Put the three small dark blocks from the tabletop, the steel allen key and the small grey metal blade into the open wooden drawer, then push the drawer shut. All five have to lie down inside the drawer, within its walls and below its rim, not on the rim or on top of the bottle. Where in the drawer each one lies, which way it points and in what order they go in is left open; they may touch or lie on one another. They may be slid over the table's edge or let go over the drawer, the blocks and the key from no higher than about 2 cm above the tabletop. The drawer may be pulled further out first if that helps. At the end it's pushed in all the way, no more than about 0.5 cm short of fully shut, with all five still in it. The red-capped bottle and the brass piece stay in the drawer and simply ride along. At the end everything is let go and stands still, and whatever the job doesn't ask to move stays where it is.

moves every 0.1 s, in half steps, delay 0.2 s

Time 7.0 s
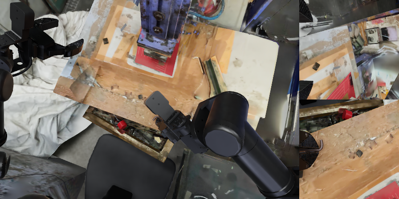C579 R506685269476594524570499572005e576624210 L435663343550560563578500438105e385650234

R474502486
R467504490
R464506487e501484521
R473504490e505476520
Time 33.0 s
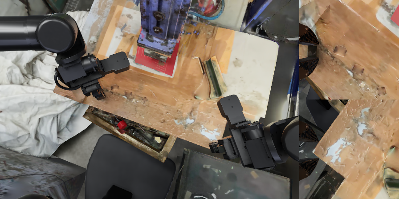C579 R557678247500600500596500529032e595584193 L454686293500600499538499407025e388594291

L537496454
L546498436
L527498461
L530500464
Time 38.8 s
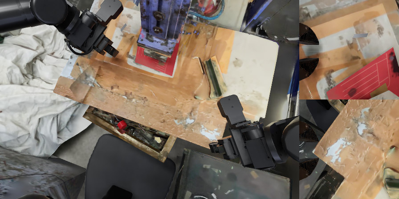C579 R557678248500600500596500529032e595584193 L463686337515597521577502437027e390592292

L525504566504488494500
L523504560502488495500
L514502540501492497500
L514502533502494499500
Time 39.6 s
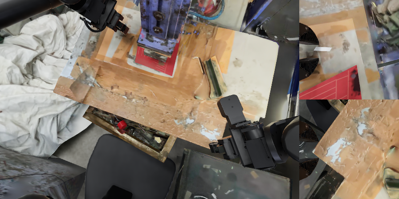C579 R557678248500600500596500529032e595584193 L471686358517595528585500447027e405594295

L508504516500498500500
L503502516502496499500
L503500516
L505502513
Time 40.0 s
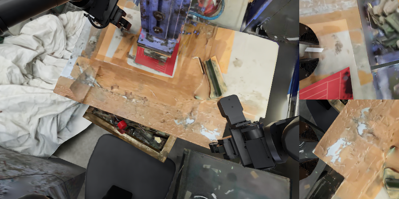C579 R557678248500600500596500529032e595584193 L473686362517594529586500449027e409594296

L506502513500498500500
L501502508
L498500505
hold
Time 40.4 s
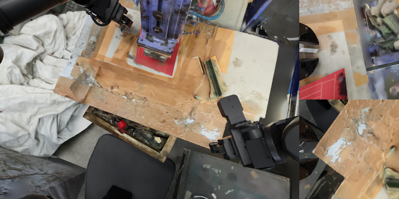C579 R557678248500600500596500529032e595584193 L474686365517594529587500450027e412594296

hold
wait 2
L500508500
L497514499
L497512499
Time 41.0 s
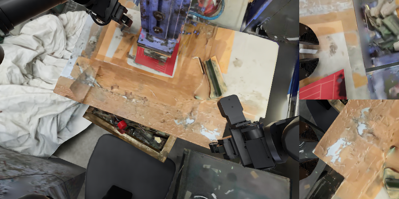C579 R557678248500600500596500529032e595584193 L474686365517594530587500450027e413594296

L497514497
L499516498
L499516498
L499514498
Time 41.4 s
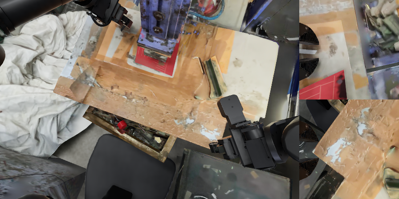C579 R557678248500600500596500529032e595584193 L474688365517594530587500450027e413595296

L499508498500500500474
L499506498500500500474
L499504498500500500482
L497502497500500500495
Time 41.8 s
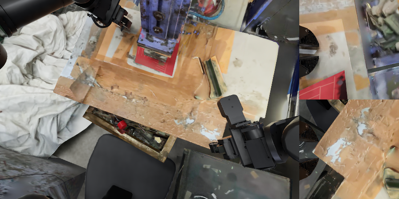C579 R557678248500600500596500529032e595584193 L474690365517594530587500450012e413596296

L497504497
L497504499
hold
hold
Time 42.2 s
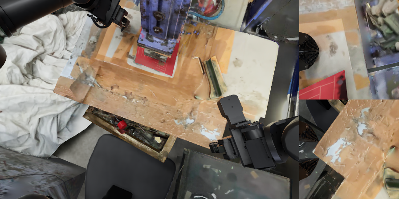C579 R557678248500600500596500529032e595584193 L474690365517594530587500450000e413596296

L499500498500500500514
L499500498500500500509
L499500498500500500519
L497500499498500501514
L499500498498500501510
L503500497
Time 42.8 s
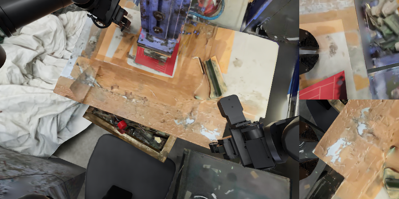C579 R557678248500600500596500529032e595584193 L474689365517594530587500451014e413596296

L503500497
hold
hold
L501502497
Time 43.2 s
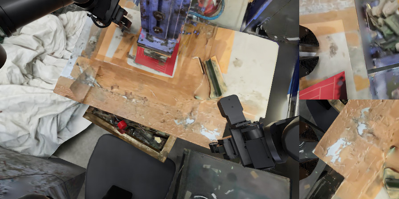C579 R557678248500600500596500529032e595584193 L474690365517594530587500451020e413596296

L499504498
L499506498
L500508500
L500508500
L497506499
L497506497
L496508499
L496508499
L495506498
L495506498
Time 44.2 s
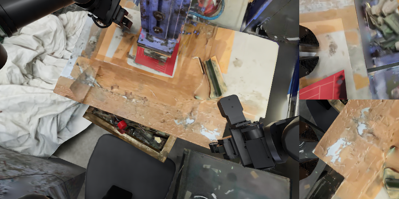C579 R557678248500600500596500529032e595584193 L475690365517594530587500450020e413596296

L495508498
L496508499
L496506499
L495506498
L495506498
L495506498
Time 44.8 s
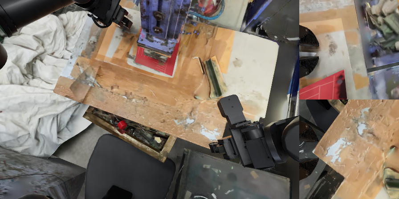C579 R557678248500600500596500529032e595584193 L475690365517594530587500450020e413596296

L497500497
L497492499
L502492495500500500505
L506494494500502500505
L508494497
L503498503
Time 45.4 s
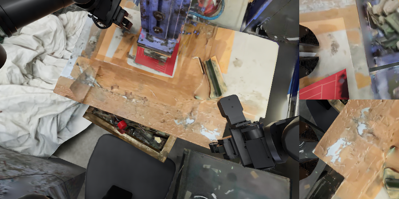C579 R557678248500600500596500529032e595584193 L475690364517594529586500450022e413596296

L503504503
L503506503
L502504506
L499504504
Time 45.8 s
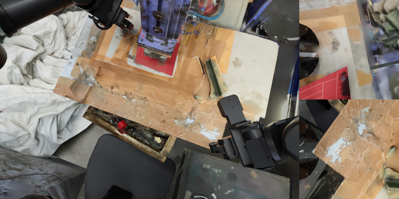C579 R557678248500600500596500529032e595584193 L475690363517594529586500449025e413596296

L499504503
L498504501
L496504501
L496504501
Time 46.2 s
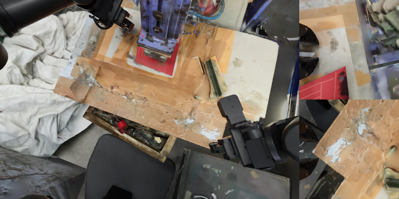C579 R557678248500600500596500529032e595584193 L476690364517594529586500449025e414596296

L496504501
L496504501
L496504501
L496504501
L496504501
L496504501
L496504501
L496504501
L499504496
L501504491
L502504493500500500475
L500504494499500498475
L497504497500500500483
L499504496500500500493
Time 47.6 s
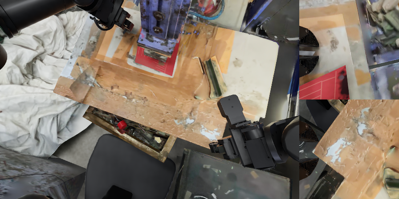C579 R557678248500600500596500529032e595584193 L476690363517594530586500449013e413596296

L499504496500500500493
L499504496498500501493
L497504499
L497504499
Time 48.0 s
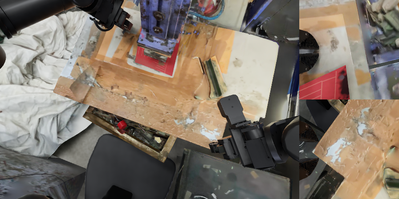C579 R557678248500600500596500529032e595584193 L476690363518594530586500449008e412596296

L497504497
L497504497
L497504499
L499504498
L497504497
L497504497
L497504499
L499504498
L497504497
L497504497
L497504499
L497496499
L497488497
L484484478
L471478465
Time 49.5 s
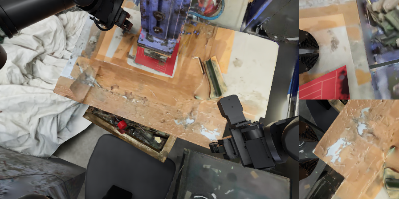C579 R557678248500600500596500529032e595584193 L476690363517594529586500449008e411596296

L472480450
L479484439
L482486434
L488488460e452512485
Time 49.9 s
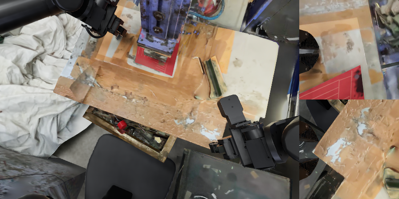C579 R557678248500600500596500529032e595584193 L470688354516594529586501449008e400596294

L497490459e461516484
L500490443
L498490431
L500492456
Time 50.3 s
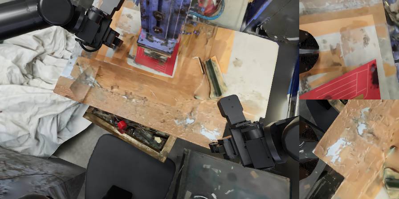C579 R557678248500600500596500529032e595584193 L468687342516594529586501449008e391599291

L505492458
L507492445
L510494431
L508494455
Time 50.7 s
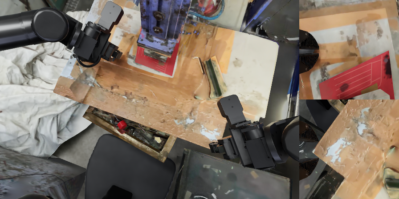C579 R557678248500600500596500529032e595584193 L468686331516594529586501449008e384600288

L510494456501502497493
L513494447502504499493
L517494433502508499493
L513494458501506497493e492518490
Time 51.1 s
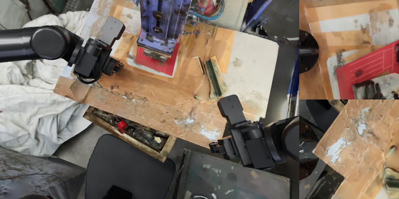C579 R557678248500600500596500529032e595584193 L470686319517594529585500448008e381602286

L514496459501508497493e497520491
L519494449502510499493
L524494435502512499493
L520494459501508497493
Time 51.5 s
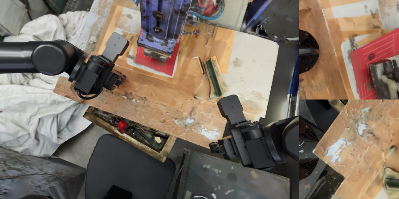C579 R557678248500600500596500529032e595584193 L472686307519594528582500443008e381605285

L522496459499508498493
L527494450502510499493
L532496434502512499493
L522496459502508499493
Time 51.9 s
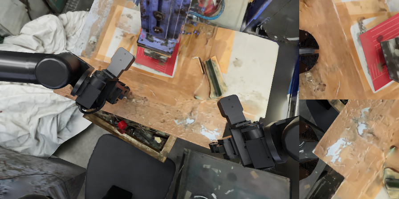C579 R557678248500600500596500529032e595584193 L477686296521594526578500437008e382608285

L524496460501508497493
L531494454502510499493
L537496436500514500493
L526496459499508498493
